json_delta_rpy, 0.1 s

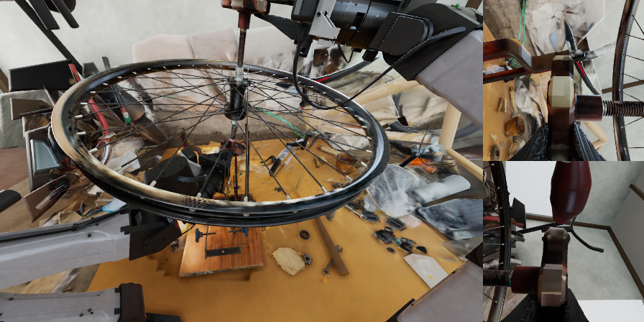R 259 -3 635, 14 97 20, -19 -18 97, 16. L 288 85 347, 95 -28 12, -17 -18 97, 16. Camera -85 6 556, 85 9 -52, 8 -100 -4

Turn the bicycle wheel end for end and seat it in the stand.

{"right": {"position": {"x": 0.3, "y": 0.9, "z": 6.0}, "rotation": {"roll": 2.1, "pitch": 0.5, "yaw": -0.7}, "grip": 0.00}, "left": {"position": {"x": 0.3, "y": 10.3, "z": 9.6}, "rotation": {"roll": 1.7, "pitch": -0.5, "yaw": 1.0}, "grip": 0.00}}
